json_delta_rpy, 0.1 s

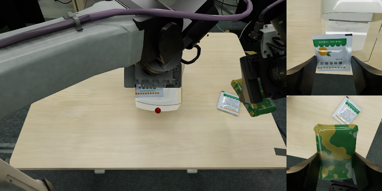R 248 -169 175, 53 11 -84, 24 -97 3, 58. L 268 87 196, 61 6 -79, 3 -100 -5, 65. Camera -42 107 567, 59 -1 -81, -1 -100 1

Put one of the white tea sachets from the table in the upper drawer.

{"right": {"position": {"x": -0.1, "y": 0.5, "z": 0.0}, "grip": 0.59}, "left": {"position": {"x": 0.9, "y": -2.7, "z": -0.4}, "rotation": {"roll": 0.0, "pitch": -0.1, "yaw": -0.6}, "grip": 0.68}}
